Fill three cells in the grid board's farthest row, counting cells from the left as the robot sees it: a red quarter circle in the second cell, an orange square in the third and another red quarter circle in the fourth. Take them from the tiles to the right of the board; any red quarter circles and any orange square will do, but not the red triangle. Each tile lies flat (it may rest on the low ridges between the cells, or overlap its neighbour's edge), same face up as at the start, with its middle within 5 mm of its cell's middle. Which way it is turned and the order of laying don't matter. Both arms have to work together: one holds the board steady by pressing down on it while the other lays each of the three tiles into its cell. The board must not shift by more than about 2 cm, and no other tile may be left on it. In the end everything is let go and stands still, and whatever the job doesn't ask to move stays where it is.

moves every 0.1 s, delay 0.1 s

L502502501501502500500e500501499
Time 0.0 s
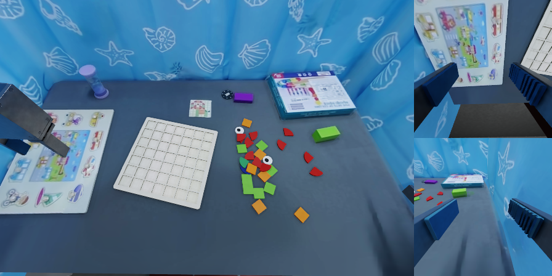C560 R612589274502536593600498499074e604555139 L417589294500600499600500495074e400560255

R498504498 L508509500501508499500e499505495
R498504498 L516516502503516498500e499509492
R498502499 L524521502505522497500e499512488
R499501499 L531524500506527497500e499514486
L538526498507531496500e499515484
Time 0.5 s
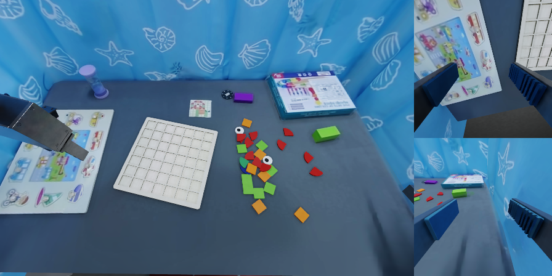C560 R611589274502536593600498499074e604555139 L428596297506599509592498461074e400564251

L541525494507532495500e499515483
L543523490507530494500e499514483
L542519487506528494500e499512483
L537515486506524495500e500510486
L528511487505518496500e499508488
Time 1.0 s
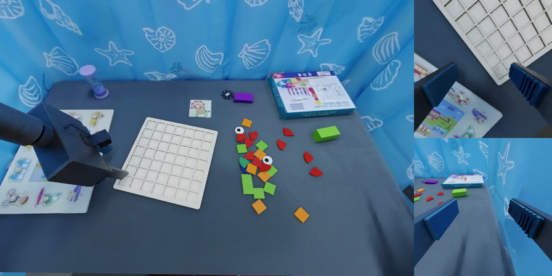C560 R611589274502536593600498499074e604555139 L451606293524596516557500418074e399570243

L516508490502511498500e499505492
L505504494500503499500e500502497
L500502496
L499503497
L499503497
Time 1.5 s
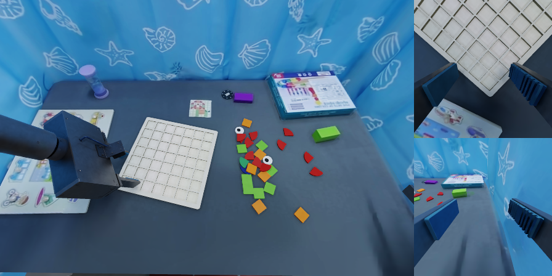C560 R611589274502536593600498499074e604555139 L456607291528595517549501413074e399572240

L499502497
L499502497
L499502498
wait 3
R498502502e499503502
R493507508498501500500e496512509
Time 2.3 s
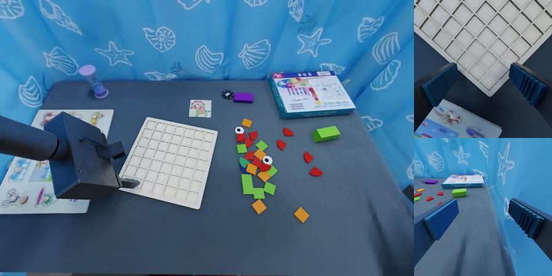C560 R611590274502536593600498499074e603557141 L456608291528595517549501413074e399572240

R487512514495501501500e494521518
R480514519493500501500e492528525
R474514522493500501500e491530530
R470510521493498501500e491528533
R471507518494497500500e491524531
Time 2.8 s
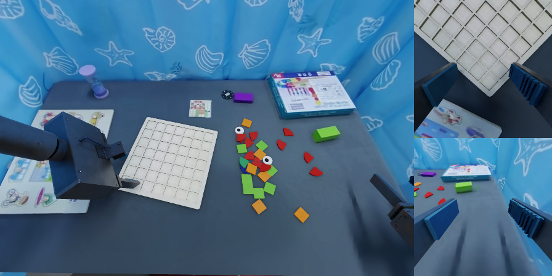C560 R600598283501548588600499500074e600567151 L456608291528595517549501413074e399572240

R475504514495497500500e492518526
R484501508497498500500e495511517
R494500504e499504507
hold
hold
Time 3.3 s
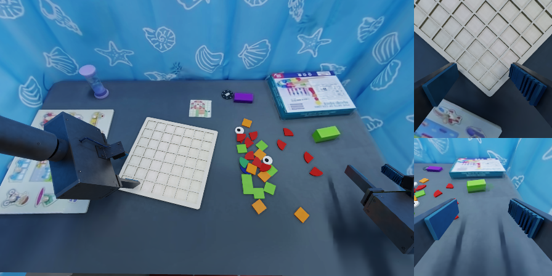C560 R592598288498551586600499503074e597574162 L456608291528595516549501413074e399572240

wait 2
R497504503498500500500e498504507
R486514512494500500500e490512524
R472521522491500501500e480519543
R462520528489499501500e474519556
R458512529488497500500e473515561
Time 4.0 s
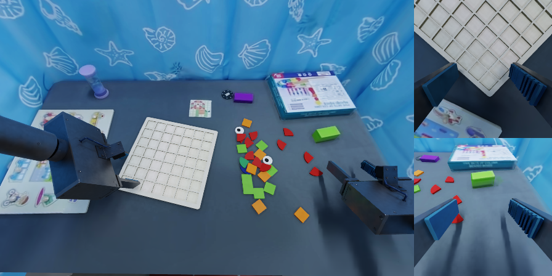C560 R583607296498563578600500503074e592579174 L456608291528595516549501413074e399572240

R462503525490496500500e476508554
R475498515495498499500e485502534
R490498506e495500512
hold
hold
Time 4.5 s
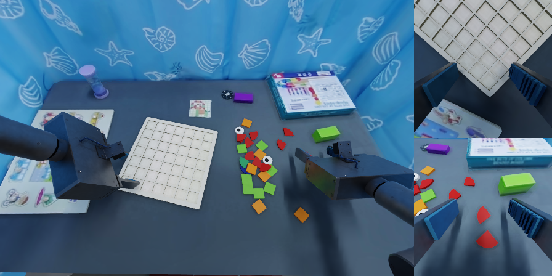C560 R571607303495569572600500507074e584582192 L456608291528595516549501413074e399572240

hold
hold
R500502500500499500461 L500502500500500500460
R500504500500500501461 L499503500500500500460
R501505500500500500484e520504505 L499504499500500500460
R501505500e526505507 L499503500500500500462
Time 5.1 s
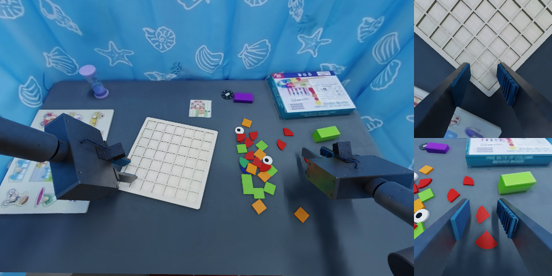C560 R571609303495570572600501506038e587583192 L455609290528595516549501413020e398572239

R502505500 L499503500500500500480
R502503500 L500503500
R500503500e518502507 L499503499
R500503500e524503510 L499502499
R501502500 L500502500
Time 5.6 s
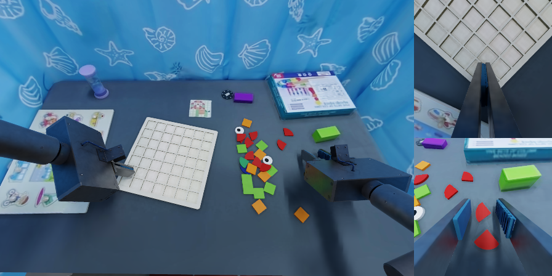C560 R571611303495570572600500507036e596584194 L455610290528595516549500413000e398573238

R501502500 L500502500
R500503500e516501508 L499502500
R500503500e519500510
R502502501 L500501500
R501502500 L500502499
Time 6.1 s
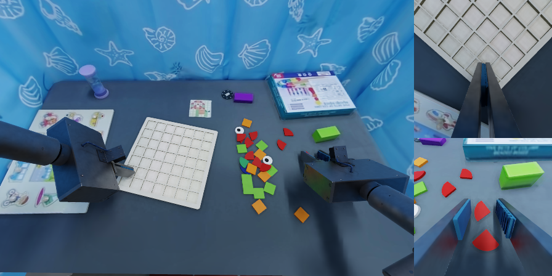C560 R572612303495570572600500507036e603584196 L455611290528595516549501413000e398573237

R500502500 L499502499
R500502500 L499502500
R501502500e507500503
R501503500e508500504 L500502500
R501502500
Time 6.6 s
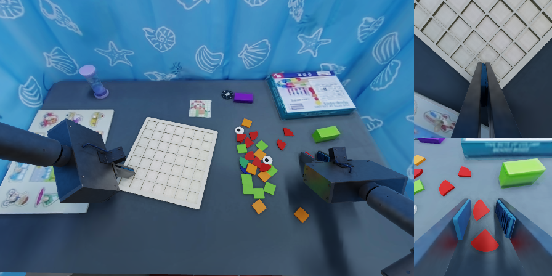C560 R572613303494569572600500507036e604584196 L455612290528595516549500413000e397573237

hold
hold
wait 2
R499501500499500501463 L500501500
R500501500499500500463 L500502500
R500500500500500500478 L500502500
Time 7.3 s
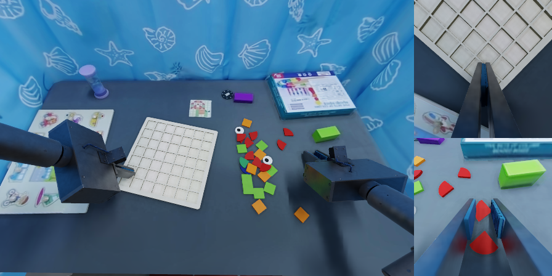C560 R572613303494570572600501507022e605584197 L454613290528595516549501413000e397573237

R500500500500500500479 L500502500
R500500500500500500478 L500502500
hold
hold
hold
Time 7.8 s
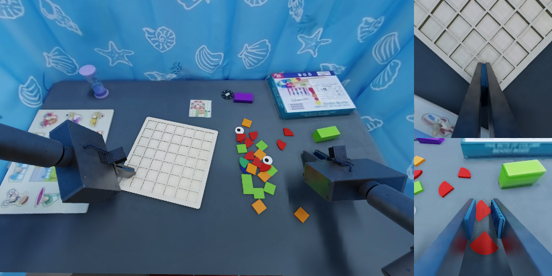C560 R572613303494570572600501507022e605584198 L455613290528595517549501413000e397573236

hold
R500494500
R500488500
R500486500
R499487500
R499494500
hold
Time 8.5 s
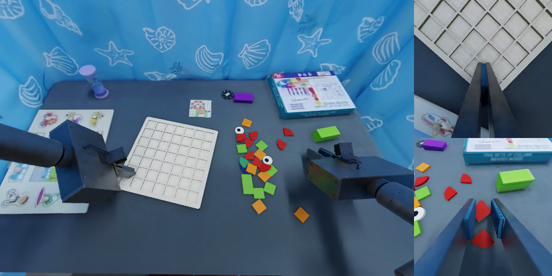C560 R572608303495570571600501507022e604584199 L455613290528595517549501413000e397573236

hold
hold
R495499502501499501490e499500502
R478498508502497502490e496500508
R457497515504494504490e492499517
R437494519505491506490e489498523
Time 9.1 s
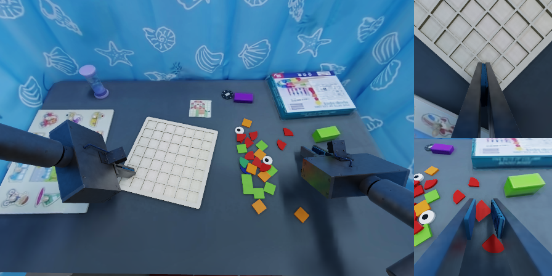C560 R562607306489567573599503512017e602584204 L455613290528595517549501413000e397573236

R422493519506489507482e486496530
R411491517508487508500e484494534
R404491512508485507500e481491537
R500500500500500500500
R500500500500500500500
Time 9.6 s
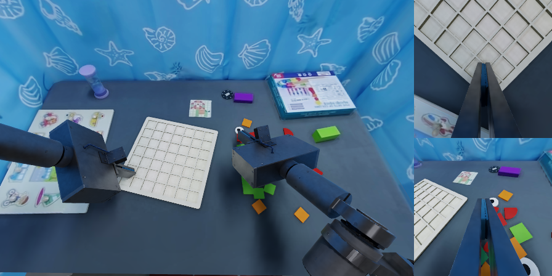C560 R529603313470558576595512529000e596582217 L455613290528595517549501413000e397573236

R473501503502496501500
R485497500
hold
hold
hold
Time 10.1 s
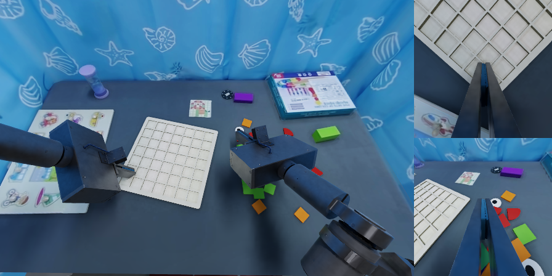C560 R523604313467557575594512532000e596582218 L455613290528595517549501413000e397573236

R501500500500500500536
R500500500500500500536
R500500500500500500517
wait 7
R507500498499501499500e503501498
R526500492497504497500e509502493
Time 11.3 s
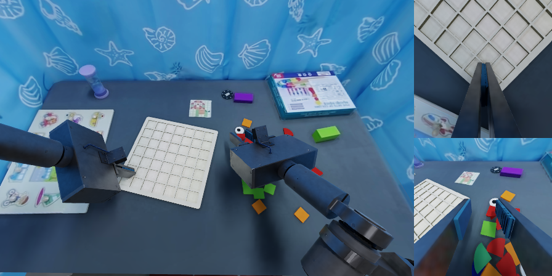C560 R524604313468557575594512532035e597582217 L455613290528595517549501413000e397573236

R548500483495507494500e516504486
R561500476494508492500e520504482
R563499472493508492500e521503482
R555499473494507493500e518502484
R535500482496505496500e511501489
